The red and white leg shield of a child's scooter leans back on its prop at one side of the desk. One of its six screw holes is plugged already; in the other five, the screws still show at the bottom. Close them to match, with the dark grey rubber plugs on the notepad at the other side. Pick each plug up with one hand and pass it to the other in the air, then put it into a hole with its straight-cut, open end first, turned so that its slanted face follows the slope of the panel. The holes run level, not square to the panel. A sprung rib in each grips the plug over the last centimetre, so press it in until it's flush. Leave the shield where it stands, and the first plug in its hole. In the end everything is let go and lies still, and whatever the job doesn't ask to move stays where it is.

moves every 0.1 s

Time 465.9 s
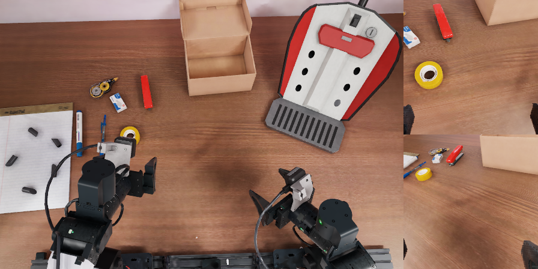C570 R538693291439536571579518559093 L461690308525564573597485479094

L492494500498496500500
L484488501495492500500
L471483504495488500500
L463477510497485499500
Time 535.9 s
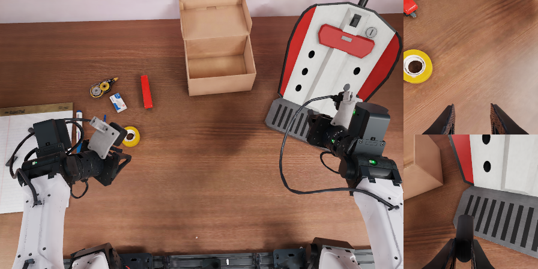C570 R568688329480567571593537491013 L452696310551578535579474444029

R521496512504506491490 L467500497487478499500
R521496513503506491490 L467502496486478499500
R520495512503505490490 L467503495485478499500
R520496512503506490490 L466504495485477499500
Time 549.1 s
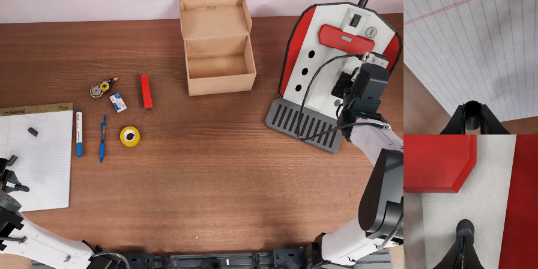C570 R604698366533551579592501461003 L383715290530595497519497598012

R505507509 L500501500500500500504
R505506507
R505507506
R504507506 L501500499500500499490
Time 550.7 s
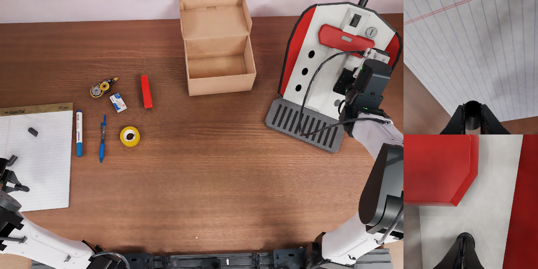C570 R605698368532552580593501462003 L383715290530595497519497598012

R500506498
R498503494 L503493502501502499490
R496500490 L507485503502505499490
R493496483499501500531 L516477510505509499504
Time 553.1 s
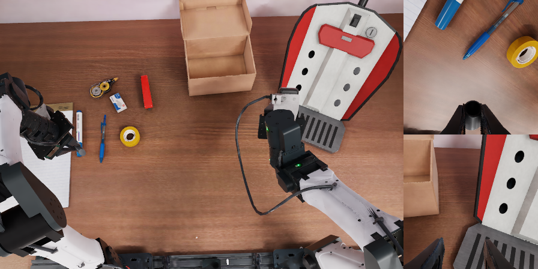C570 R548692340510547588599491494033 L424698313537593499567475569012

R465488483508499502500 L533492516507511497490
R465490484508499502500 L532492516508511496504
R465492485507499502500 L531490517508510496500
R465492485507499502500 L531490518508510496500
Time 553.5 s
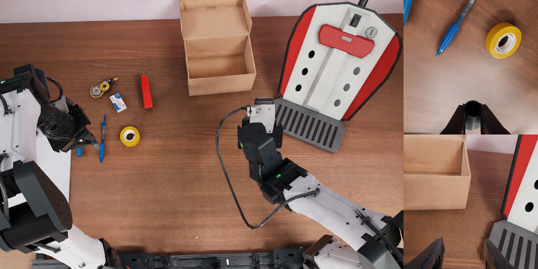C570 R535693335505544589599488501033 L433698317539592497574471561012

R463489487507499503500 L532489520509511497500
R462485489508499504500 L531488521510511497490
R459481491509499505500 L531487522510510497490
R458480492509499505500 L530488523509510496504
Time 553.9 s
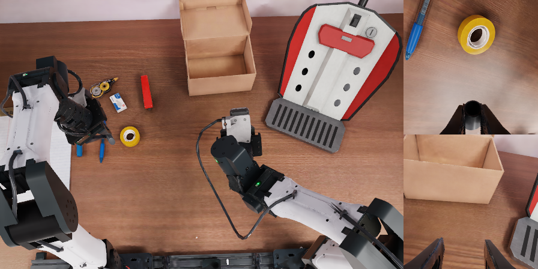C570 R522696330500543590598484507033 L443697321539592498580467550012

R458480492509499505500 L530488523509510496500
R458481492509499506500 L531490523508510496500
R458482492509498506500 L532494522507511496500
R458482492508498506500 L532496522507511495490
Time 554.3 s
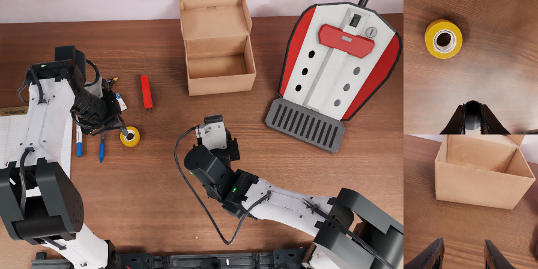C570 R508696328495540591598482513033 L451695327541591500584463539012

R457483493507498505500 L532497522507511495504
R455484494507497506500 L533496522507511495500
R456485494507497506500 L533496521506512496500
R459488500506499506500 L537497523507513495490
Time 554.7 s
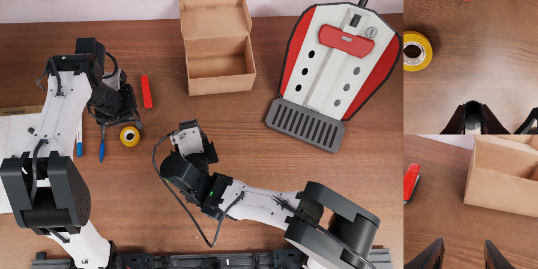C570 R494698326490538592596481518033 L460694332542591500587460529012

R461488506506500506500 L540498524508514495490
R472486506505502506500 L532498520506512495504
R483485505504502506500 L530499517505510496500
R491483505504501506500 L527499517505509496500
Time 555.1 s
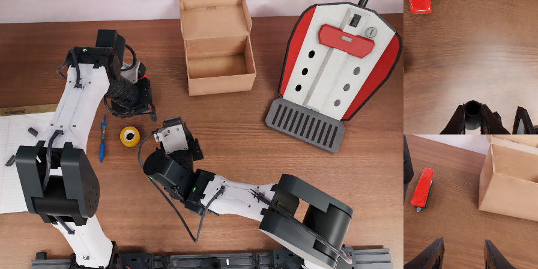C570 R486699329490537592596481518033 L469695337544590499589457518012

R494485505504501506500 L527500516505509496500
R494486505504501505500 L525500515505508496500
R495486504504501505500 L518499512504506497500
R495484505504501506500 L516500510503504497490
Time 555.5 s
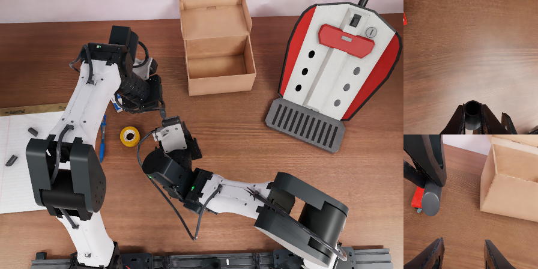C570 R486700330490536593597481518033 L475696340545590499589456512012

R495483504503501506500 L515501510503503497504
R495484504503500505500 L515502510502503497500
R494484504503500505500 L515503509501502497500
R494486503503500505500 L515503510501501497490
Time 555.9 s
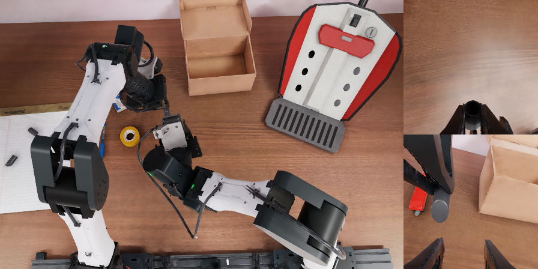C570 R486700331491536593597481517033 L477697341545589499589456510012

R493485503503500506500 L515502510501501497490
R494484503503500506500 L514501509501501497504
R494483503503500506500 L512500508501501497500
R493483502503500506500 L509499507501500497500
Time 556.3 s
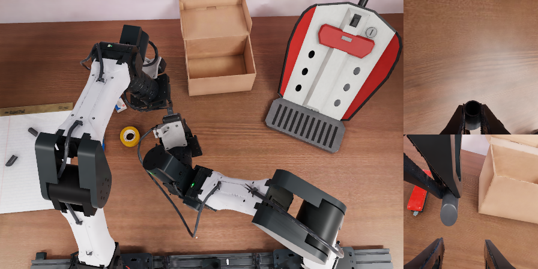C570 R486701332491536593597481517033 L479698342545589499589456509012

R493483501503499506500 L508499507502500497500
R493484500503499506500 L508499507502501497490
R494484500503500506500 L508499505501501497504
R496486500503500504500 L507499504
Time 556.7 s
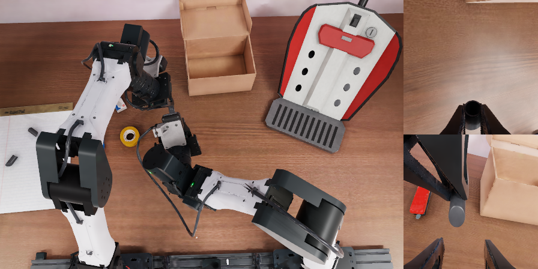C570 R485700332490535593597483517033 L480698343546589500589454509012

R496487499502500504500 L505499503
R498489499502500503500 L502499502500500499490
R499490500
R500491500 L500500501500500500504
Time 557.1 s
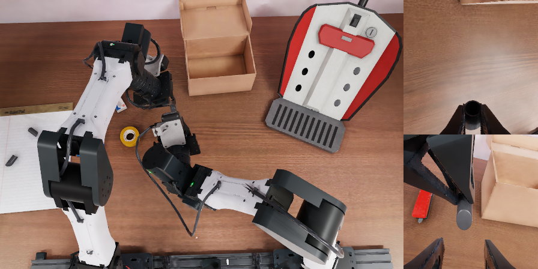C570 R485698333489534593597484517033 L481697344547588500588453509012

R500492500
R500495500
R500498500
hold
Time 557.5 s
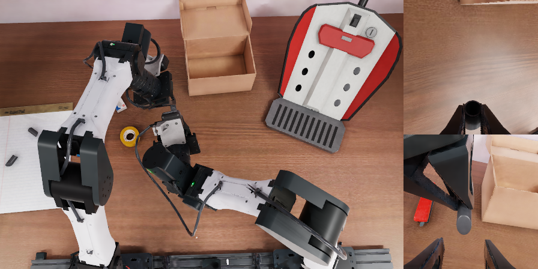C570 R484697333489533594597485517033 L481698344547588500588453509012

hold
R500500503499500500500 L500500500500500500490
R499500506498499501500
R498501509496498502500 L500500499500500500504
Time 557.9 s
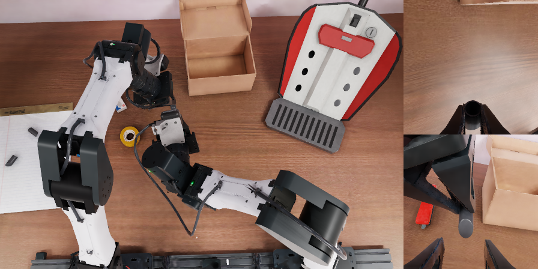C570 R484696333488533594598486517033 L481698344547588500588453509012

R497504510495496502500
R498505511495497502500
R497507509496497502500
R496508508497498501500
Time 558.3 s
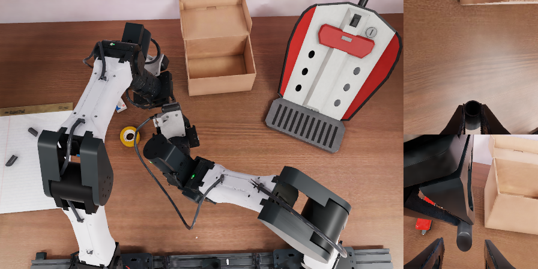C570 R483695336487535593598489518033 L481698344547588500588453509012

R497511507497498500500 L500500500500500501490
R497512508497498499500 L500500499500500501504
R497516508497498498500
R497516506497498498500
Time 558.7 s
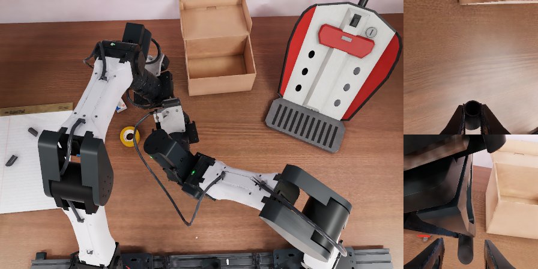C570 R483693338486534593598491518033 L481698344547588500588453508012

R498519504497498497500 L499500500500500500490
R499519502497498497500
R499519502497498496500 L499500500500500500504
R499519502497498496500
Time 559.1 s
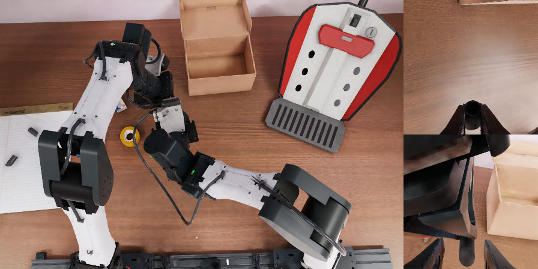C570 R483694339485534593598491519033 L481698344547588500588453508012

R499519502497499497500
R500516502497499497500
R500509501 L499500500500500500490
R499503500 L499500500500500500504
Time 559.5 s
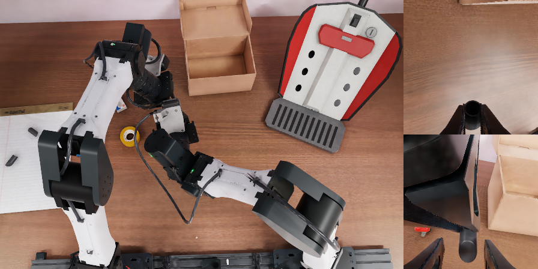C570 R483698339485536592597489520033 L481698344547588500588453508012

hold
hold
L499500500500500500490
hold
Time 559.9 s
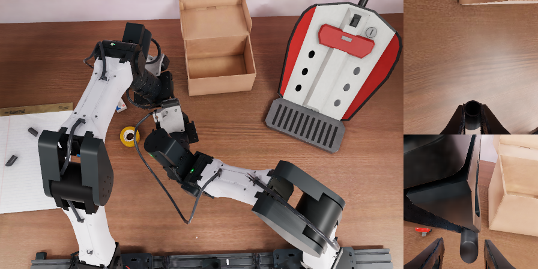C570 R482698339485537592597489520033 L481698344547588500588453508012

R502501500 L499500500500500500504
R504500501
R504500501500500500474
R504500500500500500474 L500500499500500500490
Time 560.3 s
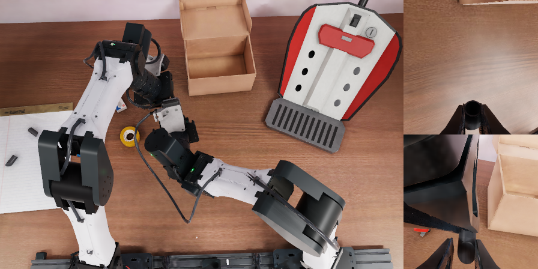C570 R483698340485537592597489520015 L481698344547588500588453508012

R503500500500500500489 L500500499500500500504
R501500499500500500495
R501500499500500500495
R502500499500500500495 L500500499500500500490
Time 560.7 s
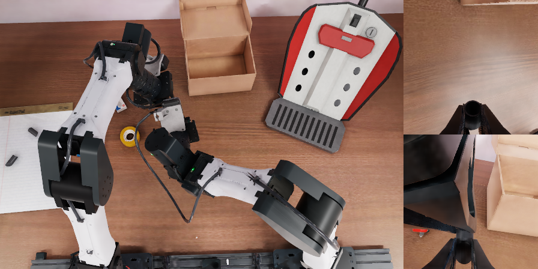C570 R483698340486537592597489520013 L481698344547588500588453509012

hold
R502500499 L500500499500500500504
hold
hold
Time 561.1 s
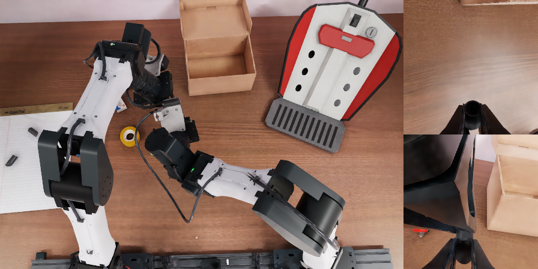C570 R483698340486537592597489520013 L481698344547588500588453509012

hold
L500500499500500500490
hold
L500500499500500500504
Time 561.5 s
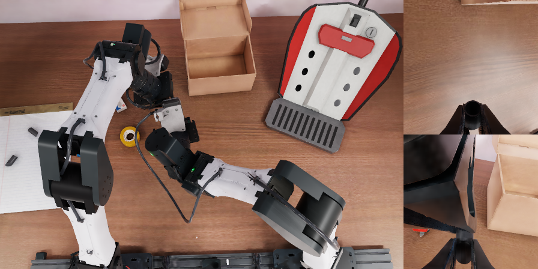C570 R483698340485537592597489520013 L481698344547588500588453509012

hold
hold
L500499500500500500490
hold
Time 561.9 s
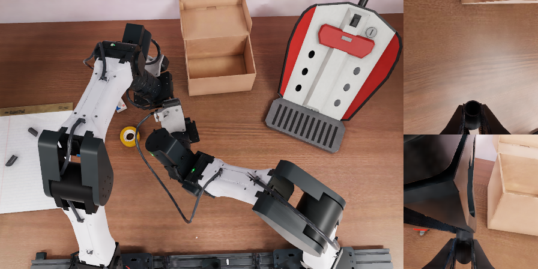C570 R483698340485537592597489520013 L481698343547588499588453509012

L500498501501500500504
L500498501501500500523
L500499501500500500523
R500498500 L500499501500500500513
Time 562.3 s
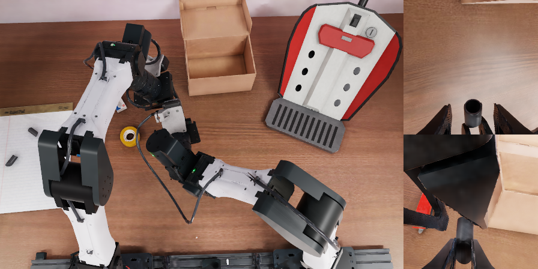C570 R484699339485538592597488520013 L481698343547588499588453509034

R499497501
R499496501
R499497501
R500496498 L497493500
R500494495 L494487500
R501491486 L491477502
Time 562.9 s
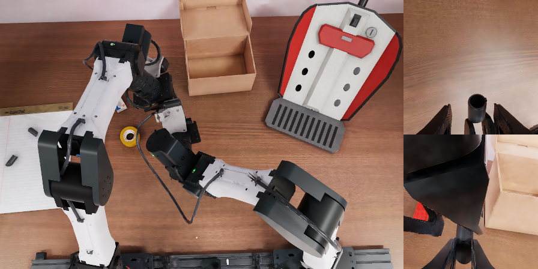C570 R484698339486537592597488520013 L481697342547588497588454510034

R502490478 L488468505504501500500
R511493478500502502490 L475470504506502503494
R520496482499504503490 L465476501508504506494
R527500488498507503490 L459481499509505508500
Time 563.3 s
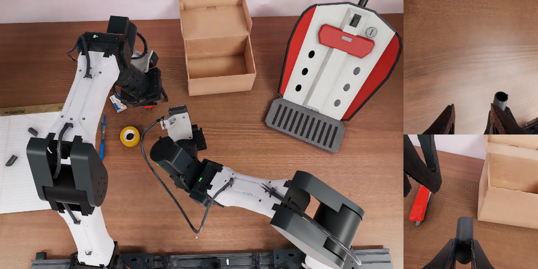C570 R489695333488538592598488518013 L473690341545589498589456508029

R529502493498508503490 L456486498509506510500
R530503497498508504490 L454492495507507511500
R532504499498508504490 L453498492506508512500
R534505502498509503490 L452503490504508512500
